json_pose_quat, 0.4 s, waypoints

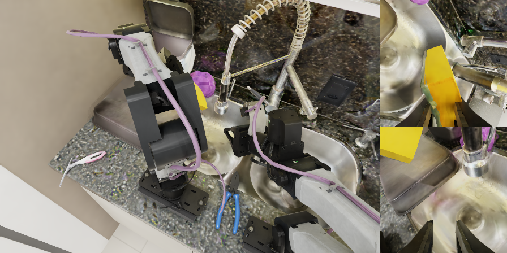R 187 75 313, 39 79 -48, 75 -57 -33, 21. L 228 239 376, 58 -41 -70, 50 -50 71, 17. Camera -200 -4 876, 51 27 -82, 47 -88 0
{"right": {"position": [0.187, 0.075, 0.313], "rotation": [0.347, -0.805, -0.306, -0.372], "gripper": 0.021}, "left": {"position": [0.228, 0.239, 0.376], "rotation": [0.329, 0.843, 0.374, 0.200], "gripper": 0.017}}

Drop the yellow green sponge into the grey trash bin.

{"right": {"position": [0.227, 0.077, 0.276], "rotation": [0.233, -0.770, -0.274, -0.527], "gripper": 0.020}, "left": {"position": [0.276, 0.319, 0.388], "rotation": [0.273, 0.787, 0.501, 0.235], "gripper": 0.000}}
